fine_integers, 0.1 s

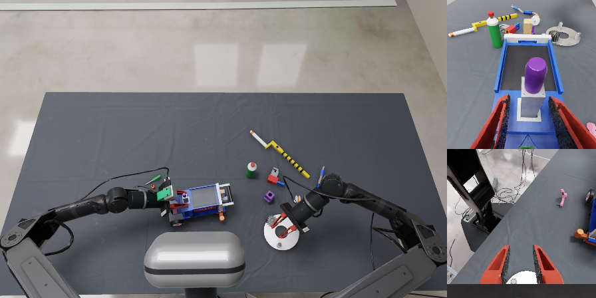R 258 -227 226, -42 61 -67, 85 52 -6, 32. L 393 87 149, 15 -86 -49, -99 -17 0, 39. Camera 65 -30 1208, 45 -3 -89, -3 -100 2
25840,-22670,22562,-11759,-20361,-4517,3179,39349,8651,14943,17302,-14669,10106,3852

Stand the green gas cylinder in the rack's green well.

25845,-22696,23308,-11780,-20349,-4537,3228,39309,9048,15384,17293,-14652,10083,3944
